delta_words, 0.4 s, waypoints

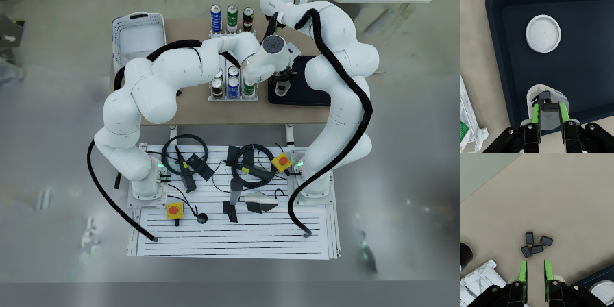R 220 1067 906, 0 100 0, 83 0 -55, 21. L 243 1057 611, 28 95 15, 96 -27 -13, 28. Camera 1151, 0 97 24, 100 0 0

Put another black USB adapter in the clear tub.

R tipaway 0 open 1 L right 1 down 1 away 1 tipaway 0 open 15
